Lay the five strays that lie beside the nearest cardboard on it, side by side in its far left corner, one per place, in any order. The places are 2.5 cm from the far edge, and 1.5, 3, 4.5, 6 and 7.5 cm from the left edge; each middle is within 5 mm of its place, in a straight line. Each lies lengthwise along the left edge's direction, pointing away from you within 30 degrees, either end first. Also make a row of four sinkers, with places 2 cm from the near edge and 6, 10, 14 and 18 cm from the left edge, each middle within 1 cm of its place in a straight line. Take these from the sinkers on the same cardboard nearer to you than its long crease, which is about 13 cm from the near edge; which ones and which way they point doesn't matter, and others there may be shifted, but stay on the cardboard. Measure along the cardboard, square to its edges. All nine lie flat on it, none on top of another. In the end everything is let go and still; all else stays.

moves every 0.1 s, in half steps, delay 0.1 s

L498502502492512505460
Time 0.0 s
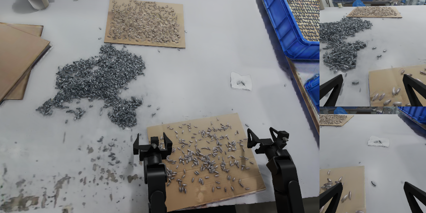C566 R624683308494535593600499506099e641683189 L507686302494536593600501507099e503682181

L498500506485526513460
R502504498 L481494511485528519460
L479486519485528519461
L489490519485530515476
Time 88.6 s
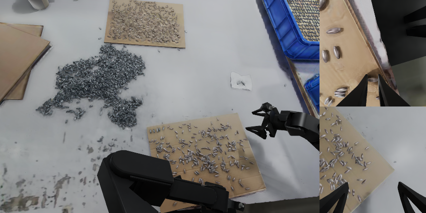C566 R611679316448579532552500585080e689630244 L564702241512599497474500403017e487628264

L489498507
L494500506
L498498504
hold
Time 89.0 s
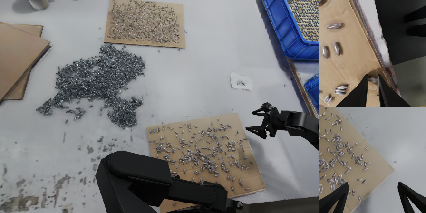C566 R611679316448579532552500585080e689630244 L563702241512599497475500403017e486628264

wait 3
L496502498
L494504496500500502490
L496504496
L498504494
L500504494500502502514
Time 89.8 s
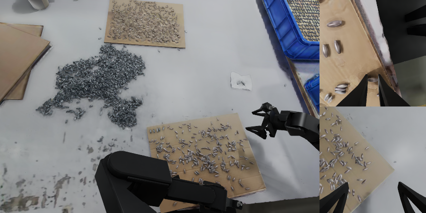C566 R611679316448579532552500585080e689630244 L562702242511599498475501403017e485628264

L500502494498502502514
L502502494498500500511
L502502496
L502502494
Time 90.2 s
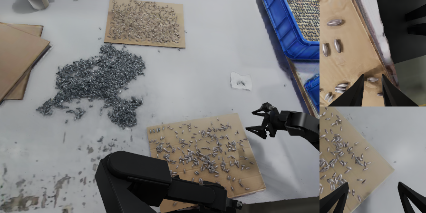C566 R611679316448579532552500585080e689630244 L562702242511599498475501403028e485628264

L502502494
L502502496
L500494498
L500488504
L501476508
L501470512
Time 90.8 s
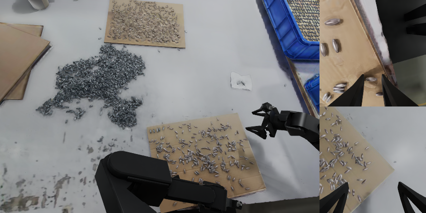C566 R611679316448579532552500585080e689630244 L561702241510599497476499403028e485627264

L481444513504502496540
L460422505504502496540
L440424498502500498537
L446436496502502496518
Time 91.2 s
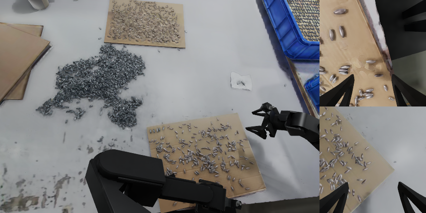C566 R611679316448579532552500585080e689630244 L556694242510599497476499403067e480621263

L470462494500502498507
L490478501
L504488502
L506488502
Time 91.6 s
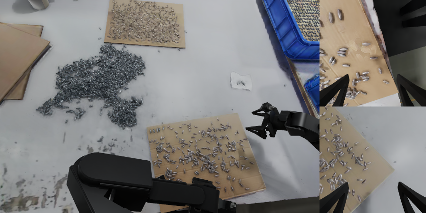C566 R611679316448579532552500585080e689630244 L549689241509600497476499403078e472616260

L506488502
L506488502
L504492502
L502494502
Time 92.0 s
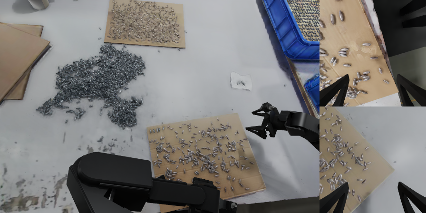C566 R611679316448579532552500585080e689630244 L550688241510599497476499403078e472615261

hold
hold
hold
hold
